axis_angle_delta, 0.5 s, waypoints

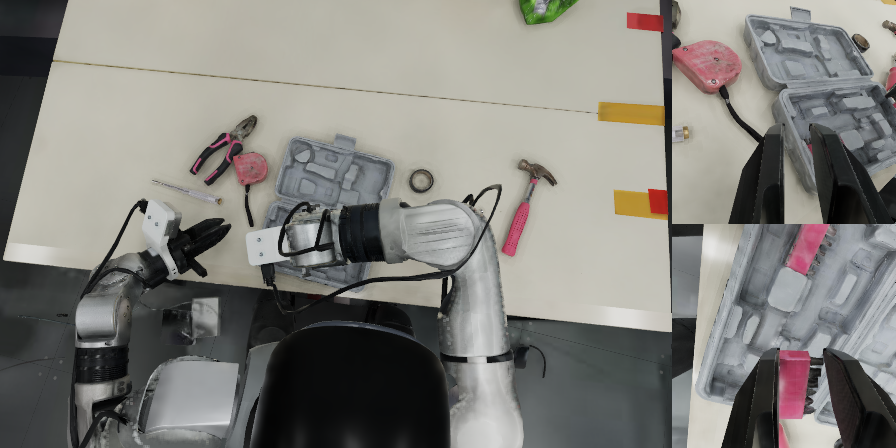R 203 65 86, 10 8 -99, 95 29 12, 23. L 208 208 98, 68 -58 -45, -44 -81 38, 12. Camera 96 16 755, 21 2 -98, 14 -99 1

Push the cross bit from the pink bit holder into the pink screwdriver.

right position: 0.1 -0.6 2.0; rotation: -0.02 -0.33 0.94 24.1; gripper: 0.0
left position: 1.6 -4.1 3.1; rotation: -0.30 0.76 -0.58 23.6; gripper: 1.2
